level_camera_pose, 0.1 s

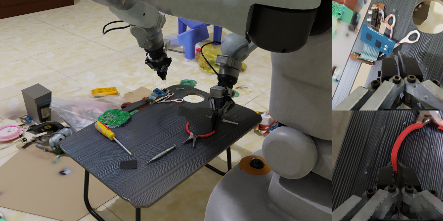R 163 648 987, -25 79 -55, -86 8 51, 6. L -7 550 1188, 18 88 44, 93 0 -38, 5. Camera 658, 0 50 87, 100 0 0
R541662497475579445414508551006 L498637547518588544593500462005

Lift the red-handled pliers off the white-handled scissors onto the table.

R541662497475579445414508551020 L498637547518588544592500462006
